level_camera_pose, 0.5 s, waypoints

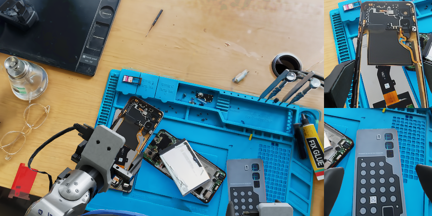R 168 672 16, -1 64 77, 100 1 0, 81. L -75 654 123, 38 67 64, 86 0 -52, 75. Camera 721, 0 96 29, 100 0 0
R542668254499564577600501500081 L481663281538567564586500448075

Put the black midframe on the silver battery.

L505665274561566544558500419064
